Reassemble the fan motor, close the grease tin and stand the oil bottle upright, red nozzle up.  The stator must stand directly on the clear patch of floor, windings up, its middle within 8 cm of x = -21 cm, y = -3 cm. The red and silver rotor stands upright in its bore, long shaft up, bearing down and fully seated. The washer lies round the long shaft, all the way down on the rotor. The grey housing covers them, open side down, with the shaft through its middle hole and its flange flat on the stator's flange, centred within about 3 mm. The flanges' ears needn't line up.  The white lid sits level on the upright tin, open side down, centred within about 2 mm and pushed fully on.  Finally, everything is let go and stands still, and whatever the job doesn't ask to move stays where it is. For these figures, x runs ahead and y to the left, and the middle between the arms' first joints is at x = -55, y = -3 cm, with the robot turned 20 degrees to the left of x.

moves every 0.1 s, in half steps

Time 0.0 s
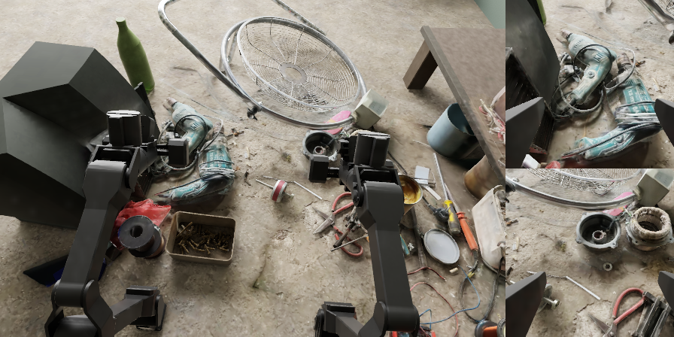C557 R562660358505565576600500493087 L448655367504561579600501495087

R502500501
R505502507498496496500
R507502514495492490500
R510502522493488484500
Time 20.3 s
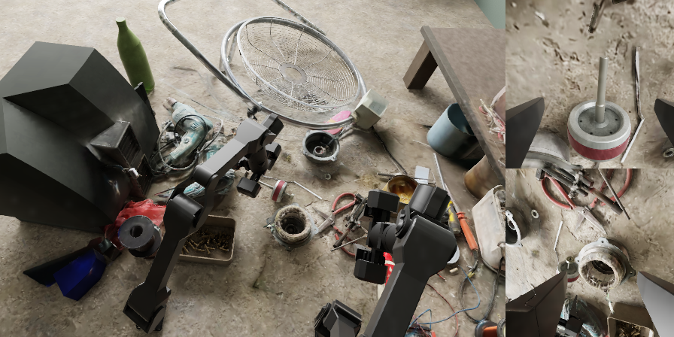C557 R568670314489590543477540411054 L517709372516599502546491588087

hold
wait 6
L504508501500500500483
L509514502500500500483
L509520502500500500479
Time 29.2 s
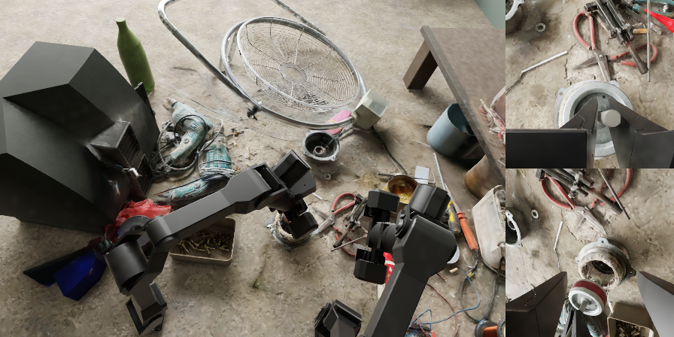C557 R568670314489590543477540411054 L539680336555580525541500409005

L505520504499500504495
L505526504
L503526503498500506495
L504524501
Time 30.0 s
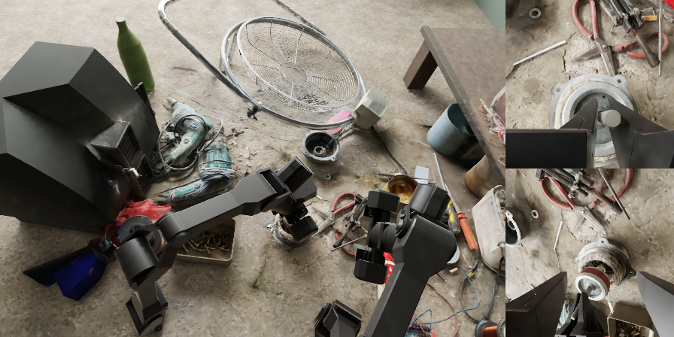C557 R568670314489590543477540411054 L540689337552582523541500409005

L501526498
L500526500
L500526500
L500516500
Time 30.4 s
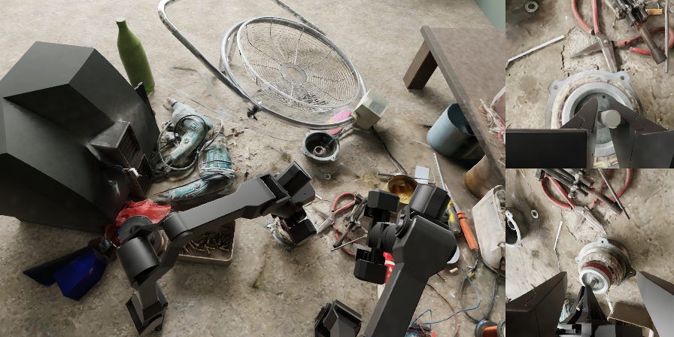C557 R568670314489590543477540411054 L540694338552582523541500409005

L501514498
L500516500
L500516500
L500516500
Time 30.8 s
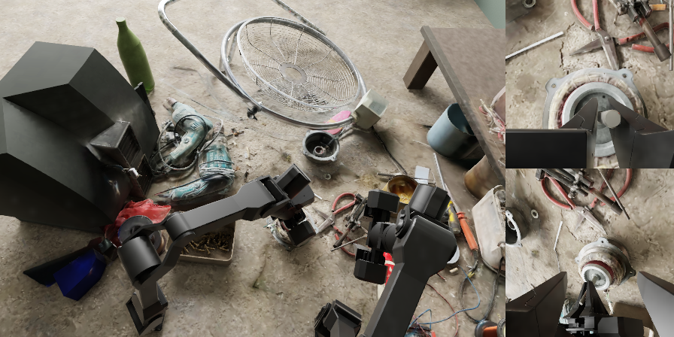C557 R568670314489590543477540411054 L540697338552582523541500409005

L500514500
L498514499
L501512498
L500512500
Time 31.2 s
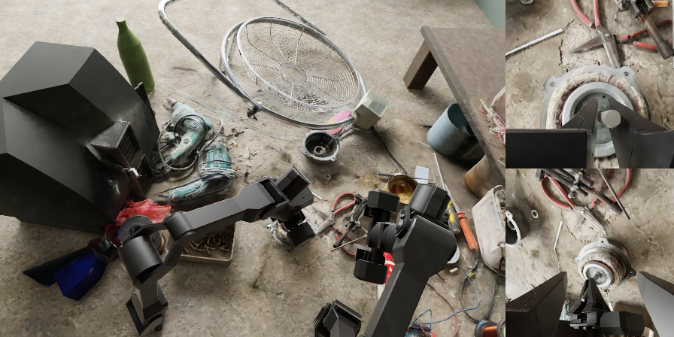C557 R568670314489590543477540411054 L540699338552582523541500409005

L500510500
L498510499
L498512499
L500512500
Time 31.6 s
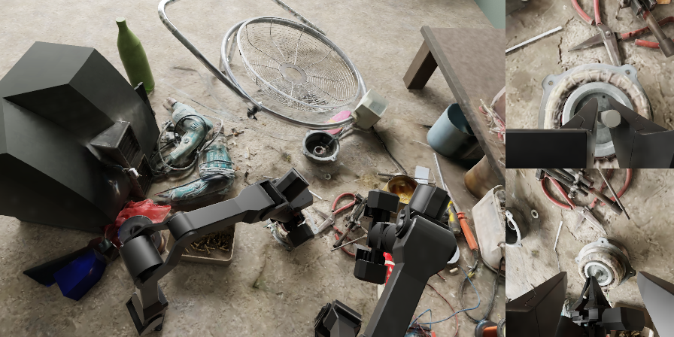C557 R568670314489590543477540411054 L540701338552582523541500409005

L500512500
L501510498
L498510499
L500510500
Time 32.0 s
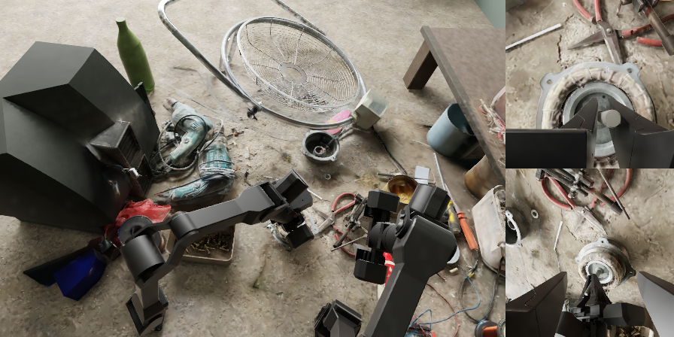C557 R568670314489590543477540411054 L540702338552582523541500409005

L500512500
L500510500
L498510496
L498508499
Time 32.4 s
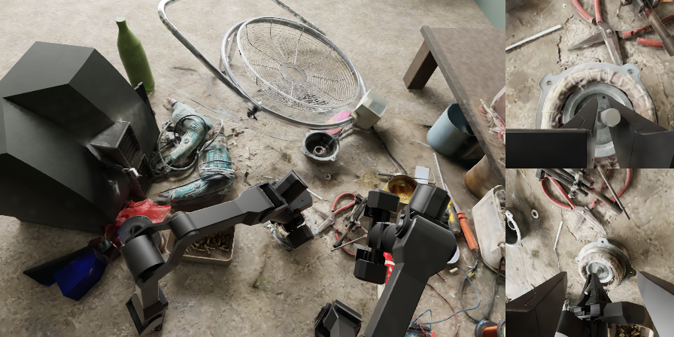C557 R568670314489590543477540411054 L540703338552582524541500409005

L497508500
L498506499
L500506497
L500506497
L498506499
L498506499
L498504499
L498504499500500503529
L500504500500500503529
L500504500499500502524
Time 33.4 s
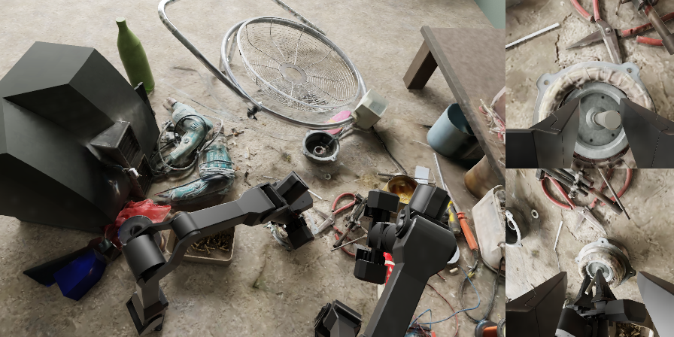C557 R568670314489590543477540411054 L540704337552582523541500409033

hold
hold
hold
hold
L469476487
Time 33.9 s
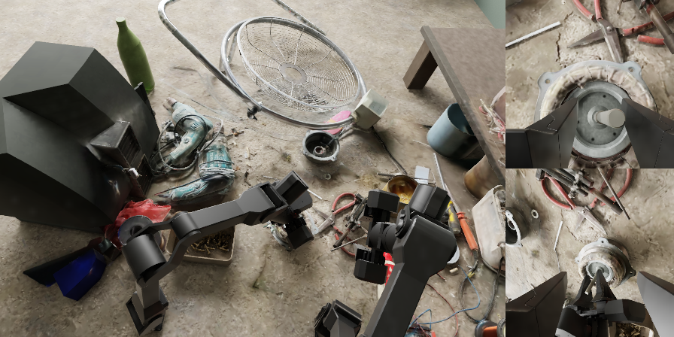C557 R568670314489590543477540411054 L539703337552582523541500409034

L438454471
L421444467505494491508
L421446467510490485508
L422446468515486479514
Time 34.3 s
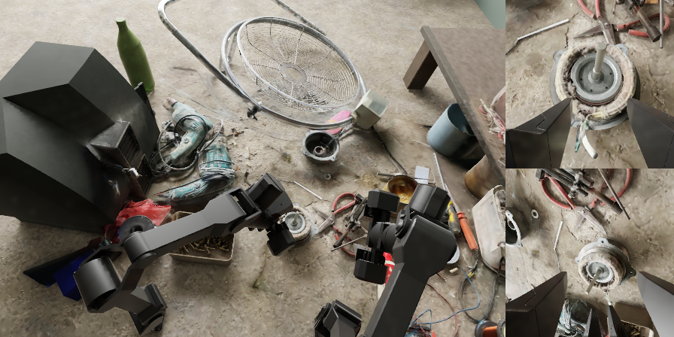C557 R568670314489590543477540411054 L525692331557577529545501411044

L424442470515484476508
L423444467515484473515
L424440470515482473509
L424442470513482472515
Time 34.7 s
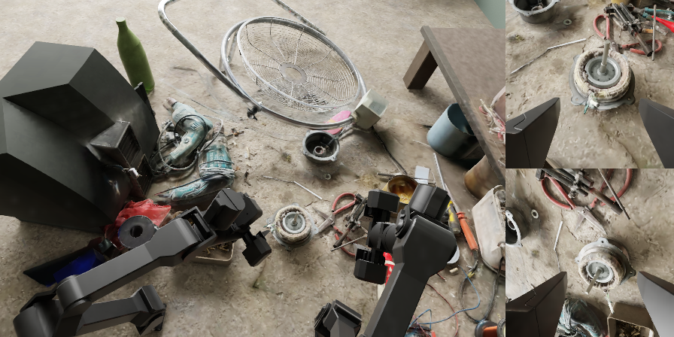C557 R568670314489590543477540411054 L510679325565561544555502417063

L424442470513484472508
L453468481509490484506
L484494494502496494500
hold
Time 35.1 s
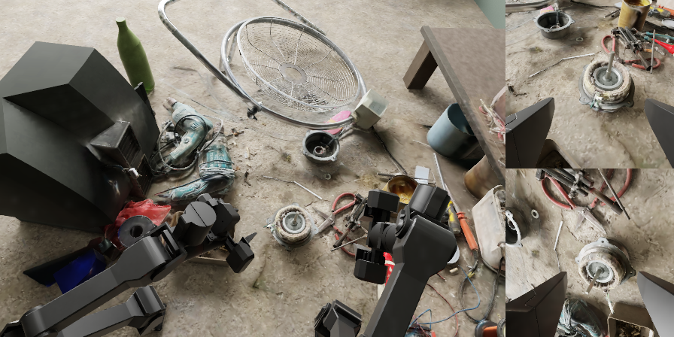C557 R568670314489590543477540411054 L503674322568552551560500420071

hold
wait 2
R502500504500498500500
R507498511498492496500
R514496527496482492500
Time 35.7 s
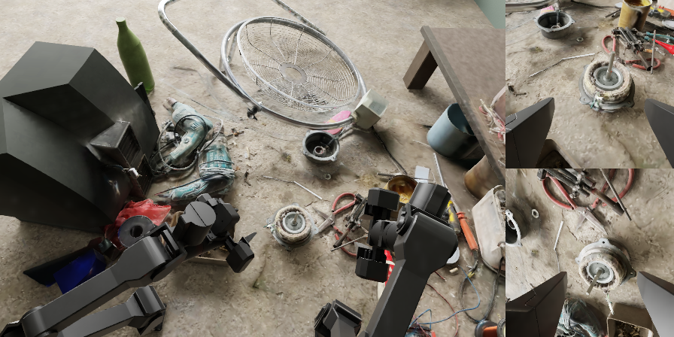C557 R569670316489590542481539410054 L503674322568552551560500420071

R520498541495474488500
R526500556494466485500
R530504570494458482500
R533510582494452479500
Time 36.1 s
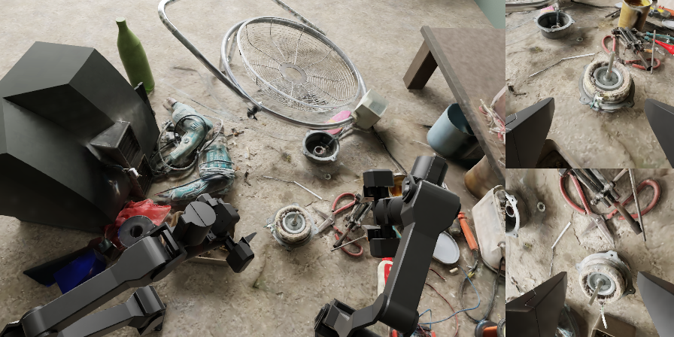C557 R574670328489593535508536407054 L503674322568552551560500420071

R531520594492448478500
R527530604491444477500
R522544610491438477500
R517556614491436477500
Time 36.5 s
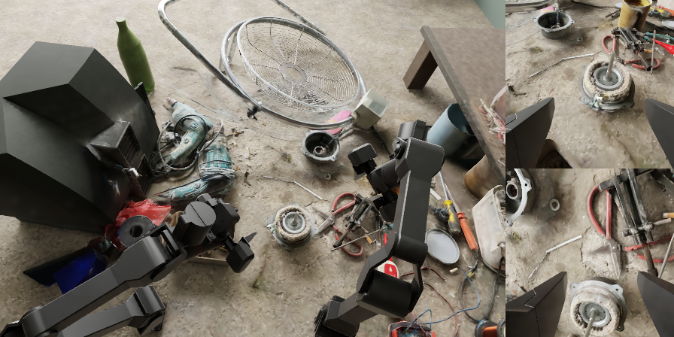C557 R579678349491596525550526417054 L503674322568552551560500420071

R510568613490436478500
R502578609491436479500
R496586601491438479500
R489590593490442481500
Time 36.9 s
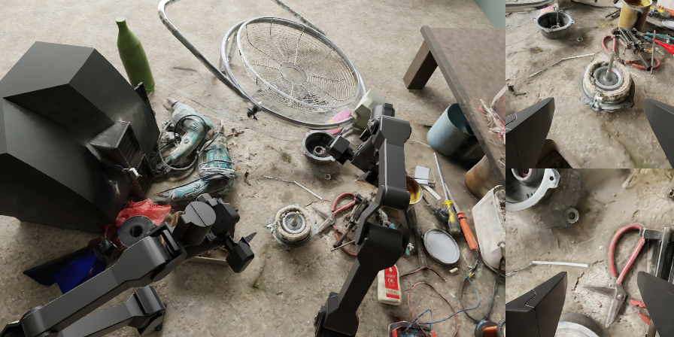C557 R579694370496599516583512446054 L503674322568552551560500420071

R483590582490446484500
R483586570490450487500
R482578558492456488500
R483564545495464490500
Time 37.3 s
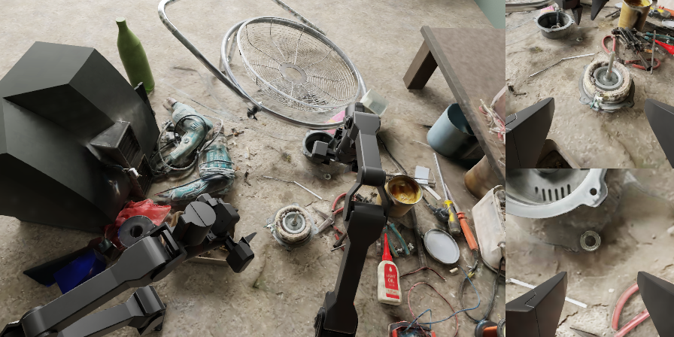C557 R575711383500600509597502476054 L503674322568552551560500420071

R488550529495474493500
R491530516497486497500
R498512506
hold
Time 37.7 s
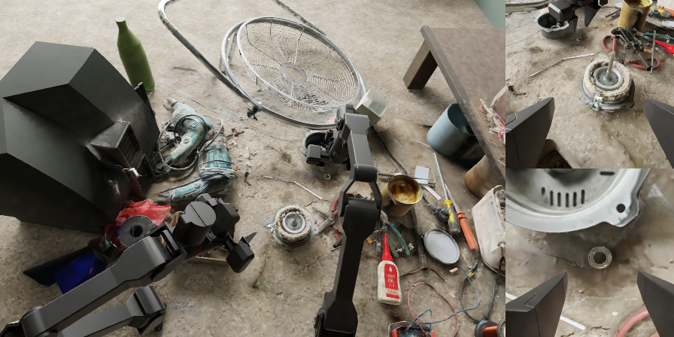C557 R574716386501600508599500484054 L503674322568552551560500420071

hold
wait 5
R500510503501498498495
R499518502501498498495
R500524503500500500494
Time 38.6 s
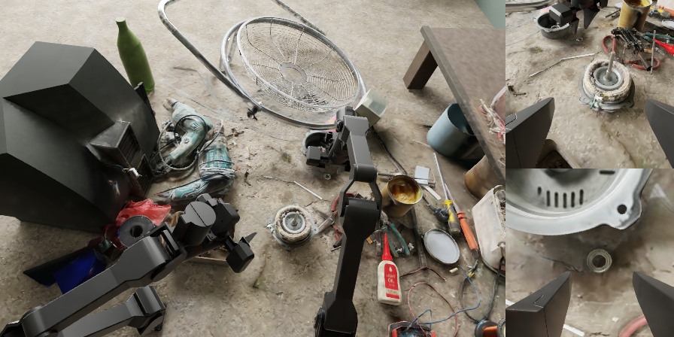C557 R574719386502600508599500485047 L503674322568552551560500420071

R500522503
R500522503500500500495
R499524502
R500524503
